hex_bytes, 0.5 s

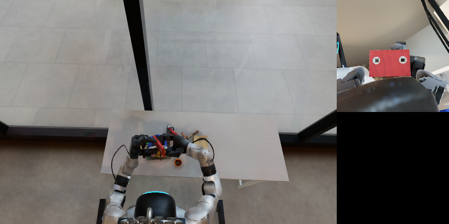R -9 857 272, -80 -54 -26, -51 37 78, 92, tips -25 29 129, -30 135 124, -51 43 53. L -42 838 265, 99 -12 7, -13 -93 35, 52, tips 21 48 129, 19 105 127, 47 33 51. Camera 1110, 1 89 45, 100 -2 0

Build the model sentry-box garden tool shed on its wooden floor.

81A7CE91780E82579C05680080080080080080080080080080180580281380880BEA3800800800800800800800800800
